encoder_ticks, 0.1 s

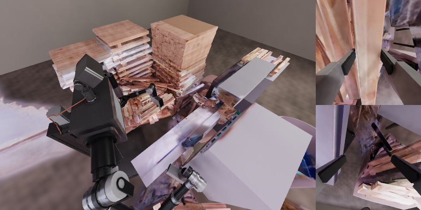R joints 122 -57 -92 -115 52 143 -14, 310 -432 54, -6 1 -100, 64 -77 -5, 82. L joints -96 -96 126 -117 -2 113 -58, 430 199 -51, 15 -19 -97, 33 -91 23, 40. Camera 184 -451 930, 20 56 -80, 94 -34 0
3438,1404,997,742,2637,3672,1890,82,951,950,3478,716,2021,3331,1390,40

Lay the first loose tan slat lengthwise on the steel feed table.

3438,1404,997,742,2637,3672,1890,82,899,903,3501,729,2027,3376,1359,25
